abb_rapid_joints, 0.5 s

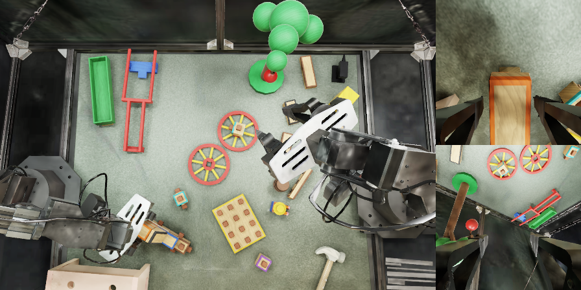R joints -7 -12 0 -22 76 -132, 128 -95 349, 39 38 -84, -63 77 6, 54. L joints -16 -6 44 -1 46 -164, -85 181 71, -8 -12 -99, 87 -49 -1, 53. Camera 14 -3 861, 15 1 -99, 1 -100 0
T_ROB_R: MoveAbsJ [-7.0,-11.9,-0.1,-22.0,76.4,-132.3], vmax, fine, tool0;
T_ROB_R: g_MoveTo 53.5;
T_ROB_L: MoveAbsJ [-16.2,-6.5,44.1,-1.3,45.9,-164.3], vmax, fine, tool0;
T_ROB_L: g_MoveTo 53.2;

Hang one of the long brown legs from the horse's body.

T_ROB_R: MoveAbsJ [-8.1,-13.4,-1.8,-21.6,80.0,-134.1], vmax, fine, tool0;
T_ROB_R: g_MoveTo 54.2;
T_ROB_L: MoveAbsJ [-16.2,-8.8,42.5,-1.1,49.4,-164.8], vmax, fine, tool0;
T_ROB_L: g_MoveTo 54.9;
